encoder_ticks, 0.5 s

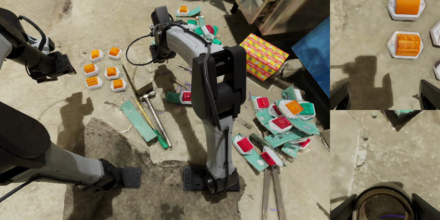R joints 22 133 113 -40 0 1, 532 22 79, 46 18 -87, 35 -94 0, 54. L joints 30 104 91 -58 3 6, 365 385 154, 31 12 -94, 40 -92 1, 69. Camera 62 -2 563, 37 0 -93, 1 -100 1
2295,3562,3332,1594,2052,2055,54,2388,3232,3088,1386,2078,2111,69

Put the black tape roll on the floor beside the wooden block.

2247,3599,3328,1633,2042,2045,13,2388,3207,3078,1392,2078,2120,70
